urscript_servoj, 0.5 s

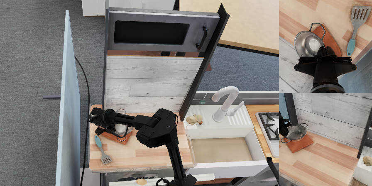R joints 45 25 15 -24 57 35, 268 192 60, 16 -35 -92, -39 84 -38, 5. Camera -196 252 913, 59 -17 -79, -11 -99 13
servoj([0.7816, 0.4417, 0.2580, -0.4244, 1.0024, 0.6087])
rq_move(231)

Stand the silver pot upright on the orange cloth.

servoj([0.7961, 0.5406, 0.2471, -0.4588, 0.9388, 0.6513])
rq_move(138)
